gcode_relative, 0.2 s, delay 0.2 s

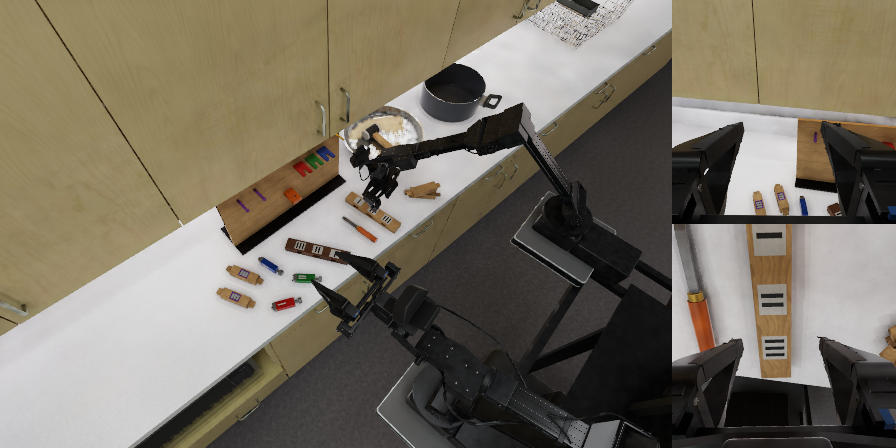R 457 -111 78, 0 -2 -100, 6 -100 2, 65. L 293 312 481, 100 6 7, 7 -100 -1, 65. Camera 85 525 1132, 35 -39 -86, -75 -67 0

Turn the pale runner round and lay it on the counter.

T1 G91 G1 X0.8 Y0.3 Z-6.0 A-0.3 B0.8 C0.3 S65.2
